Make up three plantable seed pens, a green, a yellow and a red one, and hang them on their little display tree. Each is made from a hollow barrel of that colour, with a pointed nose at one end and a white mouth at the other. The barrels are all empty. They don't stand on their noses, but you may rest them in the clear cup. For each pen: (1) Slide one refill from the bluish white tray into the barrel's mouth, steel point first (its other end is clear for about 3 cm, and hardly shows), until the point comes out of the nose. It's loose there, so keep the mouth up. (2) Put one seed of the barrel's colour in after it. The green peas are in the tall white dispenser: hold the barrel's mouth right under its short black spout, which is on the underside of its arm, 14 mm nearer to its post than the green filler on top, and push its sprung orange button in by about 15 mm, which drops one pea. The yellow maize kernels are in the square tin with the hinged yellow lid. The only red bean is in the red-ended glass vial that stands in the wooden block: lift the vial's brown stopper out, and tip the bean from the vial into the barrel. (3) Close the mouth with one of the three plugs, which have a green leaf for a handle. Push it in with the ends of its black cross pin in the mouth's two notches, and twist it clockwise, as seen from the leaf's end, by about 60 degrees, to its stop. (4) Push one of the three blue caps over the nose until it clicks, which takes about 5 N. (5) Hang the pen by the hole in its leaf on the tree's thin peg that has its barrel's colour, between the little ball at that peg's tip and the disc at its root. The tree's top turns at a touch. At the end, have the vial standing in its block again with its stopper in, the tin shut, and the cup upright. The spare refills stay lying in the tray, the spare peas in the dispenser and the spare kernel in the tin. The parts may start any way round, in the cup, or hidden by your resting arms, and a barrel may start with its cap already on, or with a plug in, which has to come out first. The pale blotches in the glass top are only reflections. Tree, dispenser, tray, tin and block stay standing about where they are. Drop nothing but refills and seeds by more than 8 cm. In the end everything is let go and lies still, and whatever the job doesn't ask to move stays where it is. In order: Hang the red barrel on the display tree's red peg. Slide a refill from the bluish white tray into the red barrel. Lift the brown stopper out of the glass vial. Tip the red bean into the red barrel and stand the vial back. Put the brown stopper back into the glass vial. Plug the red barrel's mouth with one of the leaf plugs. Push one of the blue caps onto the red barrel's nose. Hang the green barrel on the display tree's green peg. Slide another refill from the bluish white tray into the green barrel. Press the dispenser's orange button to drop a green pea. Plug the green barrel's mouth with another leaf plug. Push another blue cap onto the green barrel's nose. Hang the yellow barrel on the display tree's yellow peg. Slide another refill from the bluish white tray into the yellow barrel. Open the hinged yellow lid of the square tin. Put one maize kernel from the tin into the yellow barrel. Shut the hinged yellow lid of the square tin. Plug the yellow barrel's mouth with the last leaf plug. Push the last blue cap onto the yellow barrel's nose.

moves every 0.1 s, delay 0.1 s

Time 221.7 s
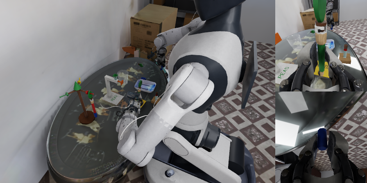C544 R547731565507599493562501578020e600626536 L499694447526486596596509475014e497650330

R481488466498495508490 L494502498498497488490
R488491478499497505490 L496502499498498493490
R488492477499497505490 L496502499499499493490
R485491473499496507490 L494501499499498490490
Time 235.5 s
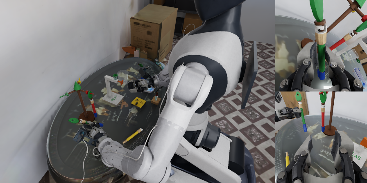C544 R481682443405508470470499595039e589655522 L425701395432502574555434552014e507643311

R477491497500500503500 L474495499494496510490
R478491497500500503500 L473495501494496510490
R473489496499500503500e485509488 L467497504491494512490
R477490496499500503500e489508489 L472495505494495509490
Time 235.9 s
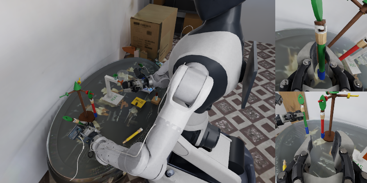C544 R472679440405503470470499595039e583658519 L415701395428500569560449562014e505646316

R478491498499501503500 L473495507494496509490
R476492495499501503500 L468497509491495511490
R477490496499501503500 L471496509493495509490e493511523
R477490497499500503500 L472496511493496509490e493511526
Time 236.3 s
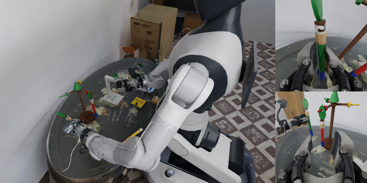C544 R464676438405499470470499595039e577660514 L403700398424497565561465571014e501650325

R475490497499500503500 L467496512492495510490
R476489497499501503500 L467494513493494509490
R477490497499501503500 L468494515493495509490
R478491497500500503500 L471497516492496509490
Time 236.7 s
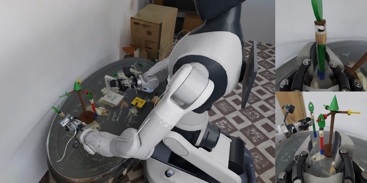C544 R455672436405495471471500596039e571661510 L392699403420495560560481578014e497653337

R480492498500500503500 L474496514493496508490
R484492499 L478497511495496506490
R490495499 L487498506497497503490
R495497500e499503496 L496498508498499502490
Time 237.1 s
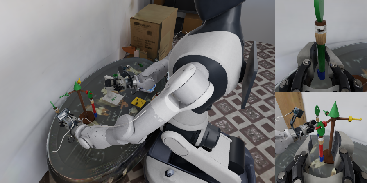C544 R449670435405492470470499596039e567661507 L383699408418492557557493582014e492653351

R498499501e501503497 L501499508498499502490
L503498511
L504498510499500502490
L503500508
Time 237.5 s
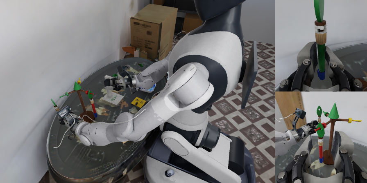C544 R448669435405492470470499596039e567662507 L383698412417492556556496583014e491653354

L503500508499500501490
L502498507499499502490
L502498508
L502499506
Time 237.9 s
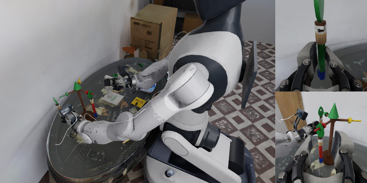C544 R448669435405492471471499596039e567662507 L384699414417491555556498583014e492653355

L500499502
hold
hold
hold
